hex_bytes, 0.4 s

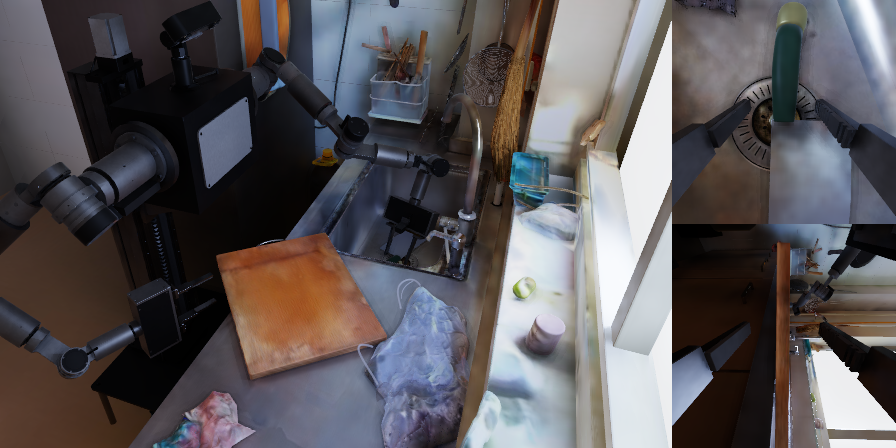R -293 809 913, 72 1 70, 1 -100 1, 70. L 190 1010 1301, -29 90 -33, -77 -2 63, 67. Camera 822, 0 56 83, 100 0 0

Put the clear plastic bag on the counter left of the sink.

8008008008008008003CA84B77D60F99E8AF42443C
